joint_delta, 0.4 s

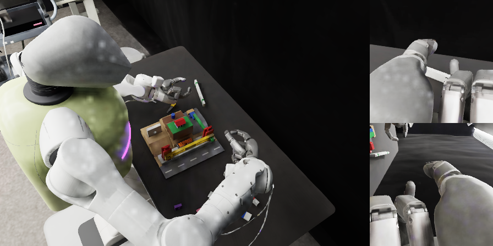R joints 60 -60 22 78 -27 33 -6, 491 -198 226, -16 98 -14, -77 -3 64, 26, tips -42 -75 199, -38 -108 198, -20 -74 103, 1 -77 96, 20 -84 87. L joints 19 -41 50 98 68 -13 13, 532 182 128, 97 0 24, 16 -76 -63, 34, tips -47 71 200, -44 113 200, -20 74 102, 0 76 96, 18 82 86. Camera 68 -598 1023, 30 52 -80, 86 -50 0

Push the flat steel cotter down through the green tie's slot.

R500500500500500500500502t500499500i500500500 L483501508504610478524503t500500500i500500500
